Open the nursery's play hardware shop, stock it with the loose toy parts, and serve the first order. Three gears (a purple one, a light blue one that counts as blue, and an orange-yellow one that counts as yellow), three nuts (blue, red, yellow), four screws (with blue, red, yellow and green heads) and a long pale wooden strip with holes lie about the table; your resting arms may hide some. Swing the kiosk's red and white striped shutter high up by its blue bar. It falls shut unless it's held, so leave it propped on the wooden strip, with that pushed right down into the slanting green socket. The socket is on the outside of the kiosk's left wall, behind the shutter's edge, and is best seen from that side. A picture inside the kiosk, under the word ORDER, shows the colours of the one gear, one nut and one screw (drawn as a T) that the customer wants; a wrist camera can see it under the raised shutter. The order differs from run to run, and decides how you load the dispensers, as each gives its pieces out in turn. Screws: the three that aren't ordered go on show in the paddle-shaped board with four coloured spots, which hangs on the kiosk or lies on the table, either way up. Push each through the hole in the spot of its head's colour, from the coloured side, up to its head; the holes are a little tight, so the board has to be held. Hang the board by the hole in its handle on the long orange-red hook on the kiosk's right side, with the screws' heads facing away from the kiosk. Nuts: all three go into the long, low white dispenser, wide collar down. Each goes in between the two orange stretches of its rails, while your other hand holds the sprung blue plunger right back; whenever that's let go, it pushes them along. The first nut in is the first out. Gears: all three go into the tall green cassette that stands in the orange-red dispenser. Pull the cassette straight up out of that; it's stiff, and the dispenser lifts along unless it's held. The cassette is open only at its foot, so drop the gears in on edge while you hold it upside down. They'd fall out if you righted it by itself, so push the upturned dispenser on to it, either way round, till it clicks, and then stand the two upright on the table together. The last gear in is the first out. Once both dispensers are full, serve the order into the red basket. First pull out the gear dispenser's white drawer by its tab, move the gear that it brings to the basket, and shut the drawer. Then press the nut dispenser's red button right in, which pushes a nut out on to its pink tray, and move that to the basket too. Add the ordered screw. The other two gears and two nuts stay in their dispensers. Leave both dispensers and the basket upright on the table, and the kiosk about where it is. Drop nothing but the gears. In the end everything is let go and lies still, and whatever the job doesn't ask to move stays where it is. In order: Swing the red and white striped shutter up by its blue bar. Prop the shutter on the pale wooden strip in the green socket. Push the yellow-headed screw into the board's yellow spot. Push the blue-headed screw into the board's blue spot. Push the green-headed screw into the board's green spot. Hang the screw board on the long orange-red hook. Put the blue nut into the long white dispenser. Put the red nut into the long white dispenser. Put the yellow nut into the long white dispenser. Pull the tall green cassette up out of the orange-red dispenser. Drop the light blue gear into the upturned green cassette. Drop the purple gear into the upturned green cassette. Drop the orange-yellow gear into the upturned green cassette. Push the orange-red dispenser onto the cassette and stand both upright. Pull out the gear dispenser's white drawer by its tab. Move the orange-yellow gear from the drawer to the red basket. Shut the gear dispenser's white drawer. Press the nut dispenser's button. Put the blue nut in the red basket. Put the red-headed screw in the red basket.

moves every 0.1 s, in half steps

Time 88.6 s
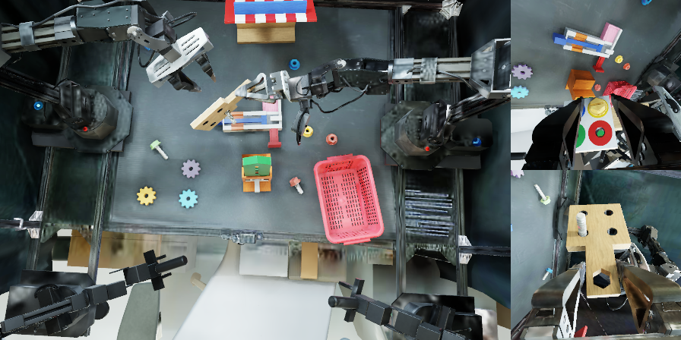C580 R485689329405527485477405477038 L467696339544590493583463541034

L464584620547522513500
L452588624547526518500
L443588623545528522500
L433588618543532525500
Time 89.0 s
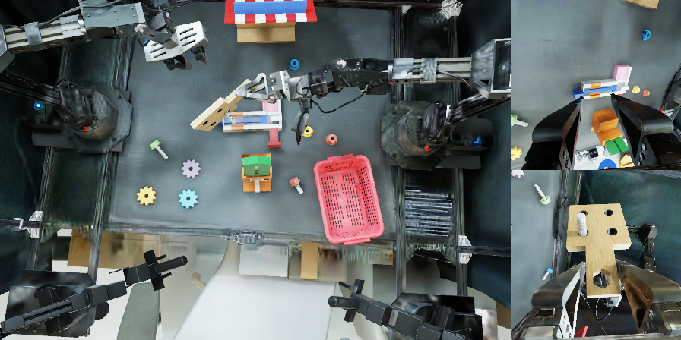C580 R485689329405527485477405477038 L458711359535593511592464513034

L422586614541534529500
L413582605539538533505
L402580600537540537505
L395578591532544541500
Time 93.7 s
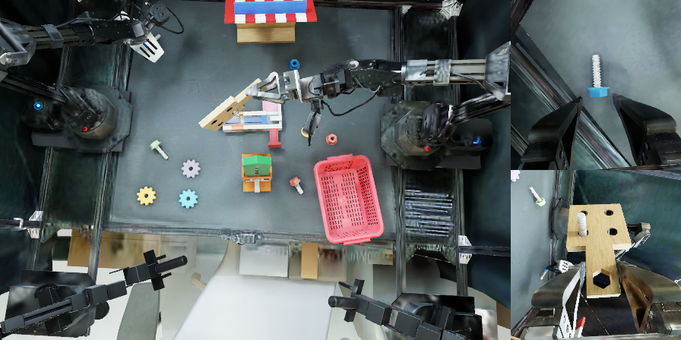C580 R493685328403520485483403481038 L411752394496592538570530435038

R609472525477518526490 L489534505
R607478531475522530490 L490528503
R567488545477526529490 L493518500
R533496555480528524490 L493510500
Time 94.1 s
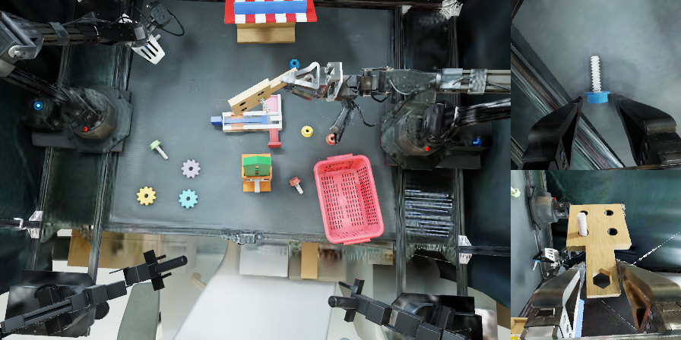C580 R508678332400502494499400491038 L411755395496592539570530435038

R499508553483526515490 L493506500
R482514547489522508490 L492504499
R483520527491512501490 L494502499
R490514510494504499490 L496502498
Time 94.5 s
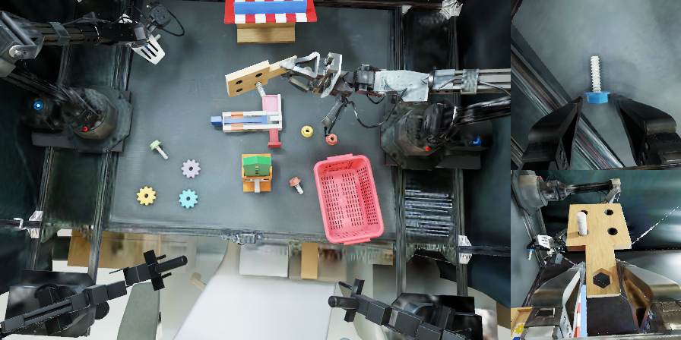C580 R507679340400494507506400497038 L411756395496592538570530435038

R493508500 L497500500500496500473
R493504497 L497500500500496500473
R493504497 L497500500500496500484
R495506496 L498500501500496500487
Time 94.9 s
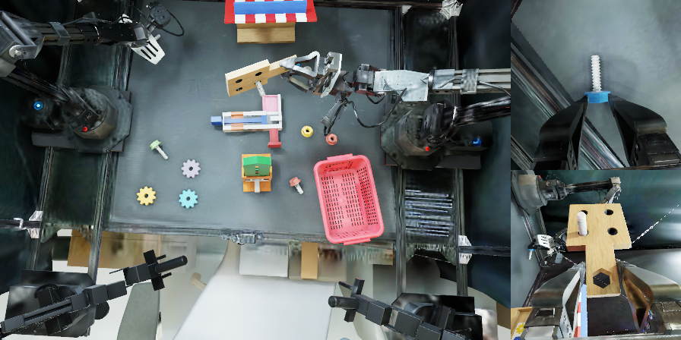C580 R507679340401494508506400498038 L410756395496592538570530435025

R495508496 L500500500499498498487
R495506496 L498502501500498500487
R496508498
R495506496
R494508499
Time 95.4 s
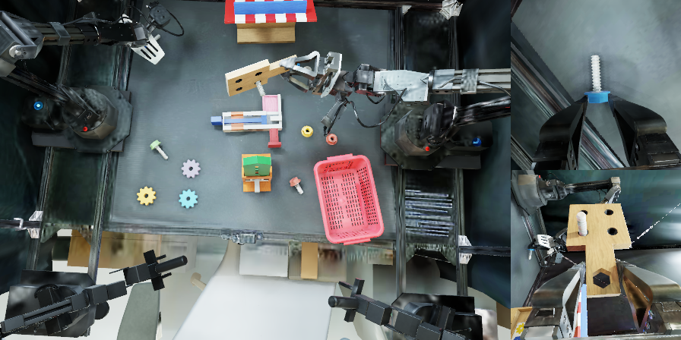C580 R507679340401494508506400498038 L410756395495592538570530436025

R493508497
R495510496
R496508498
R495506496 L497492500
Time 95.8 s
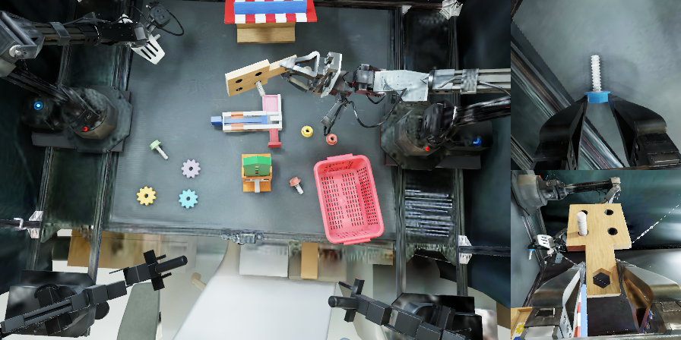C580 R507679340401494508506400498038 L410756395495592538571530436025

R495510496 L500482500
R494508499 L502466499502502499490
R494506499 L510448500504504499490
R495506496 L528442494512516503490
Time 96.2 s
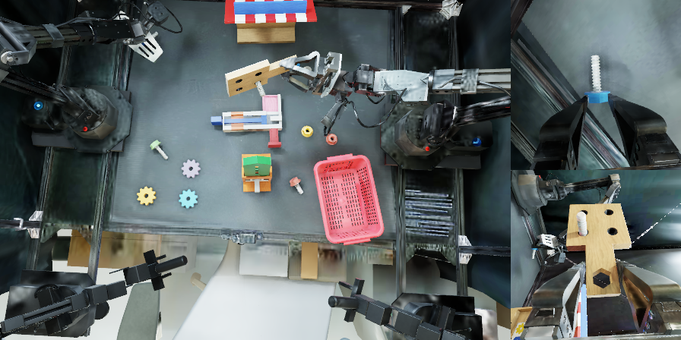C580 R507679340401494508506400498038 L410750394494592539570532436025

R495506496 L544442485519528506490
R494508499 L571446476531546505490
R494508499 L587450469540556503490
R495508496 L598454454543564498490
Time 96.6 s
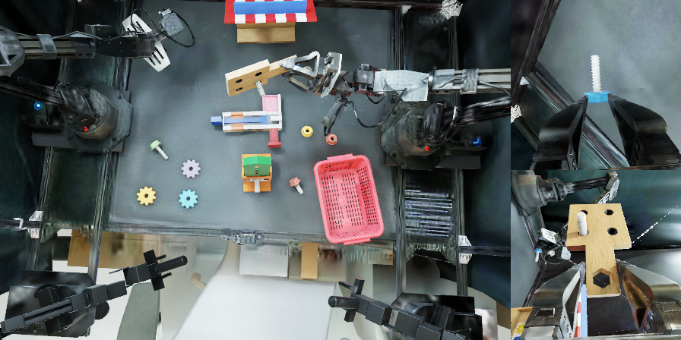C580 R507679340401494508506400498038 L423742389505583555550546427025

R495506496 L601456444543564494490
R495506496 L601454432541564488490
R496508498 L600452423538566485490
R495508496 L593452407532566479490
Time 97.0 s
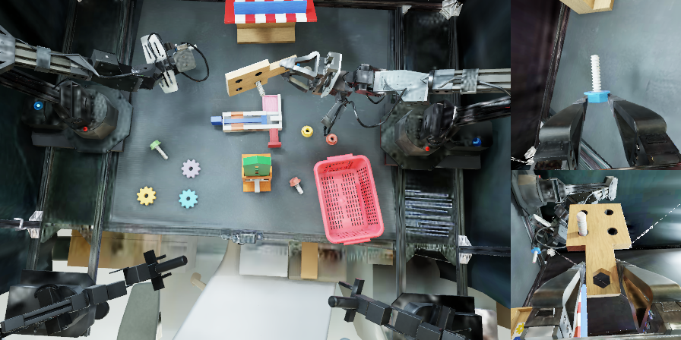C580 R507679340401494508506400498038 L441734377536567565526560424025

R494508499 L590450400528564474490
R494510499 L582456401520564480490
R495508496 L576462408513566488490
R495508496 L572462433508568497490
